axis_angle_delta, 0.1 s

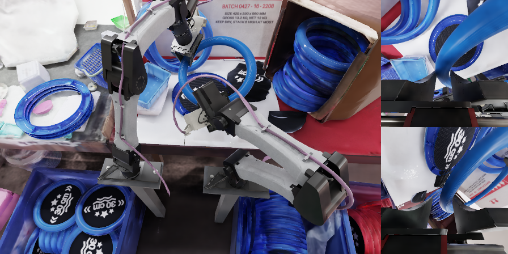R 215 -134 161, 70 2 -71, 64 44 64, 55. L 396 23 197, 32 -19 -93, -44 -90 4, 37. Camera -260 -72 762, 53 8 -84, 10 -100 -3

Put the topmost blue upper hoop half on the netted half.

right position: -1.7 -0.1 2.0; rotation: 0.71 -0.68 -0.18 2.1; gripper: 5.5
left position: 0.1 0.0 -0.7; rotation: 0.03 0.99 0.13 1.0; gripper: 0.0
